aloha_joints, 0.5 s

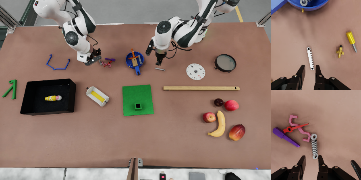R joints 64 -3 -28 -158 19 142 -7, 238 -297 75, -29 4 -95, 44 -88 -18, 30. L joints -34 6 -15 -141 8 140 59, 304 197 100, -5 11 -99, -92 39 9, 25. Camera 819 26 939, -33 -2 -94, 0 100 -2
[-0.587, 0.102, -0.265, -2.458, 0.140, 2.438, 1.022, 0.28, 1.121, -0.053, -0.489, -2.750, 0.326, 2.473, -0.115, 0.33]

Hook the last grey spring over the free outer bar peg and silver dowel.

[-0.552, 0.129, -0.217, -2.620, 0.113, 2.745, 0.887, 0.27, 1.132, 0.029, -0.489, -2.698, 0.356, 2.458, -0.166, 0.34]
